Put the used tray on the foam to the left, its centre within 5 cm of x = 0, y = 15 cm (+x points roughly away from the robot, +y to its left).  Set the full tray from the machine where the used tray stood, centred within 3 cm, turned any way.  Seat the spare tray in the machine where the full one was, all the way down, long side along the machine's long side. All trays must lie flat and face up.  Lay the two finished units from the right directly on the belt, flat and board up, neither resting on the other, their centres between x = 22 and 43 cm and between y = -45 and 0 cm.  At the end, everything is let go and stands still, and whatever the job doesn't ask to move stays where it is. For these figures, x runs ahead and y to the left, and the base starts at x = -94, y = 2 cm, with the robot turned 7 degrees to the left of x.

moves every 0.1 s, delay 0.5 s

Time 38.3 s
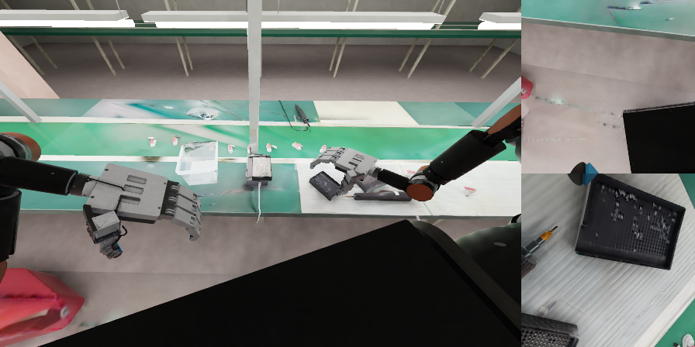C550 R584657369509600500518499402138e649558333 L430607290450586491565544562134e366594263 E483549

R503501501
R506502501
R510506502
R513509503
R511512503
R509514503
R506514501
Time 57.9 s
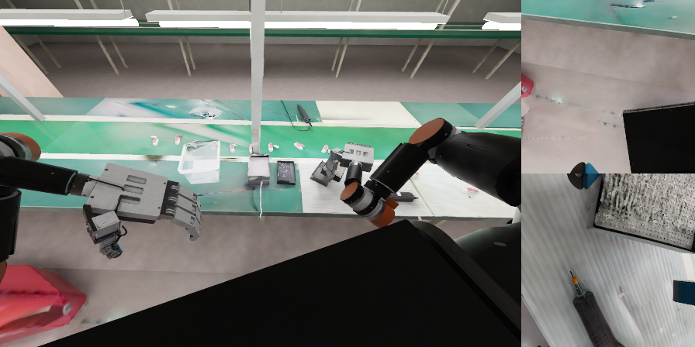C550 R593648378503600491412498453111e620576343 L430607289450586491565544562135e366594263 E483549

R541520498500510499500
R528521498500507499500e502505498
R513517499500504500500e496505500
R503513500
R501509500
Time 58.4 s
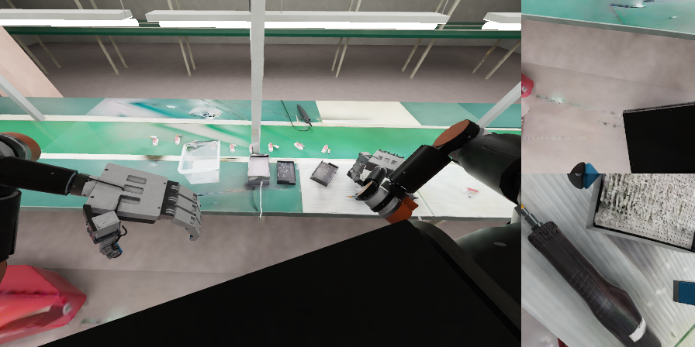C550 R625657377500600491402498480111e633575340 L430607289450586491565544562135e366594263 E483549

R500505500
R500503499500500500536
R500502499500500500537
R500502499499500500515
hold
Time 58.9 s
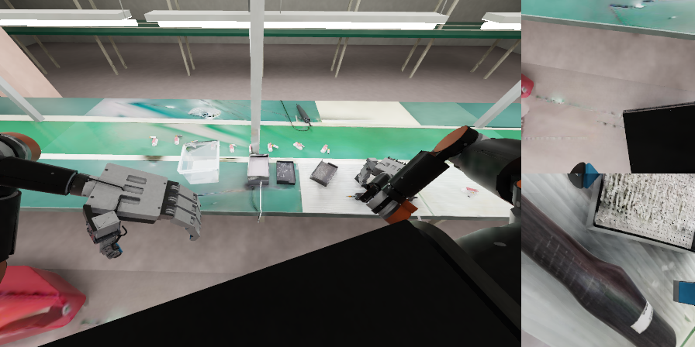C550 R635666376500600491401499489112e635578338 L430607289450586491565544562135e366594263 E483549

hold
hold
hold
hold
hold
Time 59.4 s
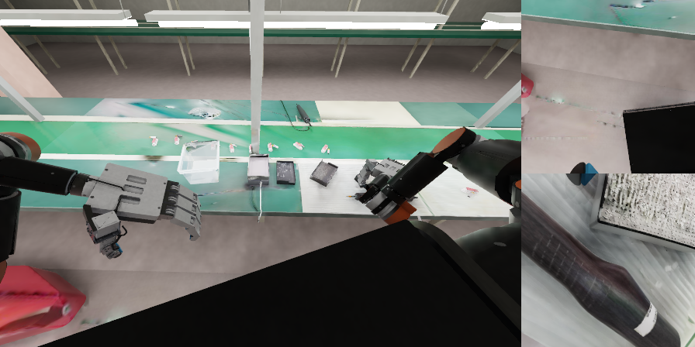C550 R635667376500600491401499488138e635579338 L430607289450586491565544562135e366594263 E483549

hold
R499495500
R498491499
R492485499501498501500
R486479500501496501500
R471480502502492501500
R457483504503488502500
R445487506504484503500e473495508
R440490507505482503500e468497508
R437491507504481503500
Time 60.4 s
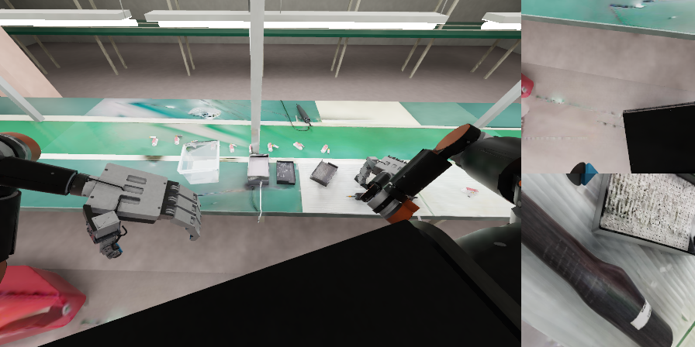C550 R633662376499600491401498486138e634577339 L430607289450586491565544562135e366594263 E483549

R437492507504481504500
R437491508504481504500
R437491508504481504500
R437490508504481504500
R438490507503482504500
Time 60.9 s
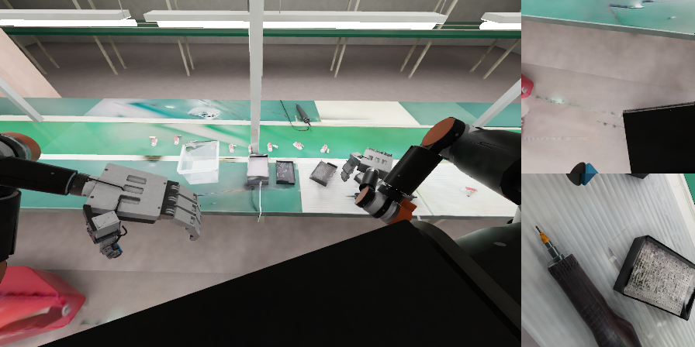C550 R606654379496600498408496460138e624574342 L430607289450586491565544562135e366594263 E483549

R437490508503481505500
R437490508503481506500
R439490508502482505500
R438490508501481505500
R443491507501483505500
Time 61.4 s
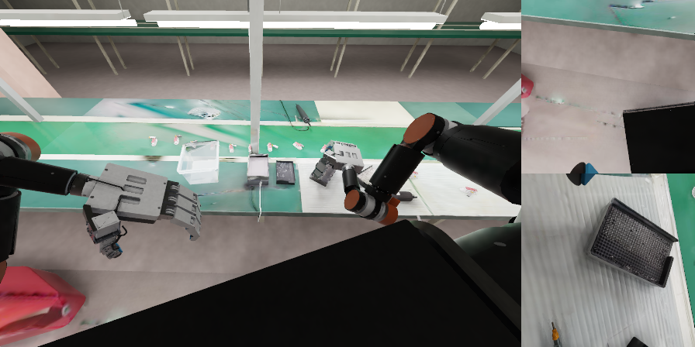C550 R571649383488599502429493430138e611571344 L430607289450586491565544562135e366594263 E483549

R449491507502485505500
R464494505501489503500
R478496503501493502500
R490498501500497501500
R498500500
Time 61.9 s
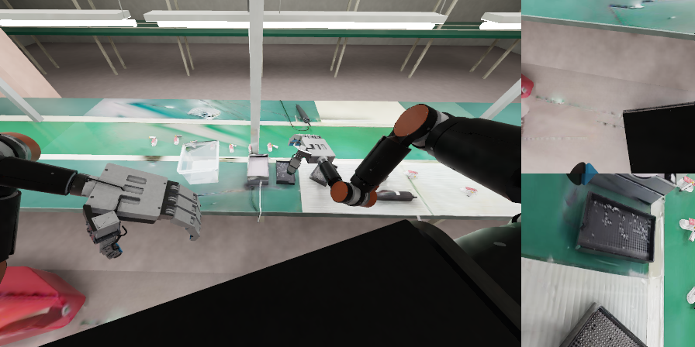C550 R537645387478598499460490409138e602566344 L430607289450586491565544562135e366594263 E483549

hold
hold
hold
R504504499500502499500
R507508499500504498500
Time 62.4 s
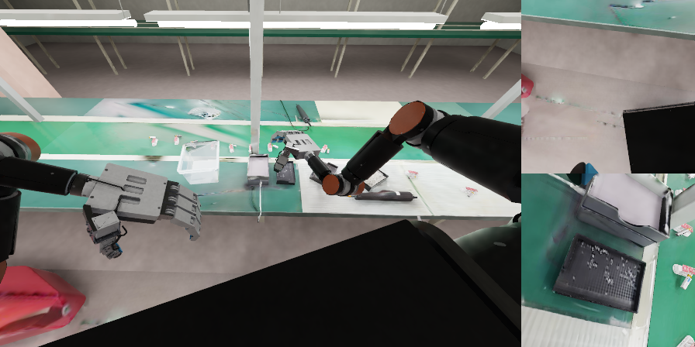C550 R524642389474596497474490404138e598565344 L430607289450586491565544562135e366594263 E483549

R515518497500508495500
R522525495499511493500
R522527493498512493500
R522527494498513493500
R515520495499509495500
R509512496499505497500
R505506498
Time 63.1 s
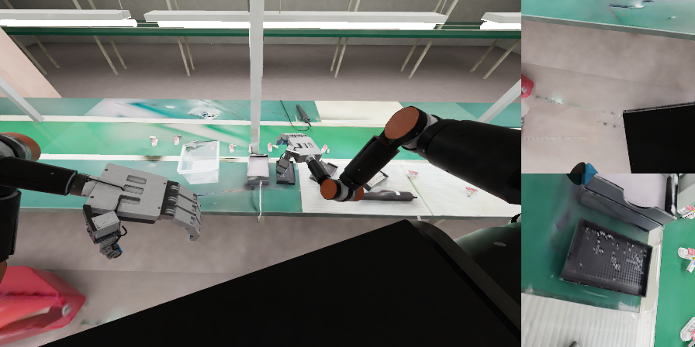C550 R529648389479598499464492407139e596568343 L430607289450586491565544562135e366594263 E483549

hold
hold
hold
R501503500
R503507500
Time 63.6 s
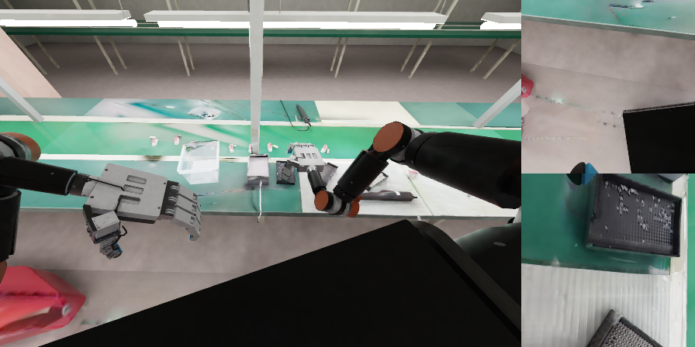C550 R538658386489599500448494415139e592577341 L430607289450586491565544562135e366594263 E483549

R505513500
R506517500
R505518500
R504517500
R502512499
R501507499
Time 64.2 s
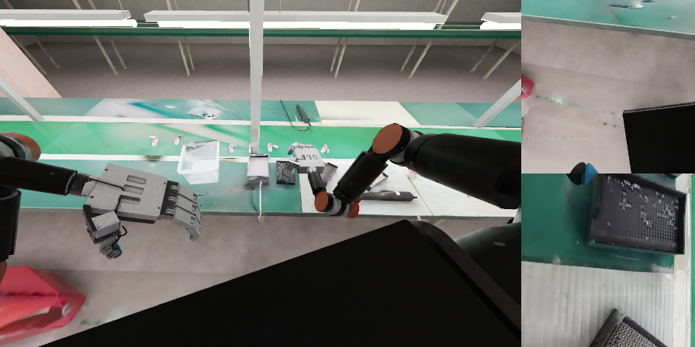C550 R538660386489599500448494415139e592579341 L430607289450586491565544562135e366594263 E483549

R501503499500499500471
R500501500500499500471
hold
hold
hold
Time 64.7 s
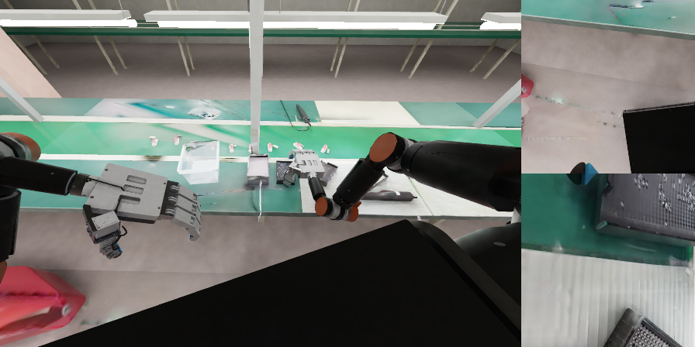C550 R541668386489599500448494415139e592584340 L430607289450586491565544562135e366594263 E483549

hold
hold
hold
R500497500
R500493500
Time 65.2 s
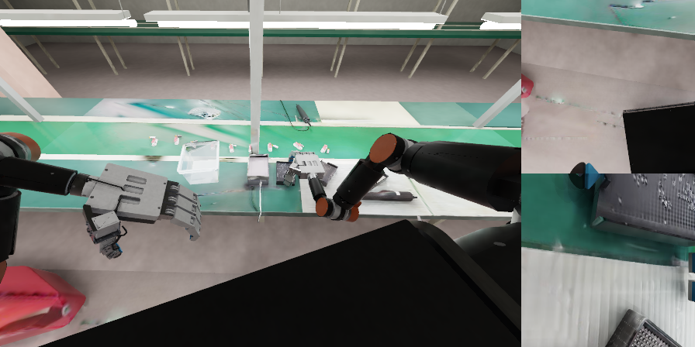C550 R541668386489599500449494414114e592584340 L430607289450586491565544562135e366594263 E483549

R500485500
R500479500
R500474501
R500471501
R500473501
R500476501
R500483501
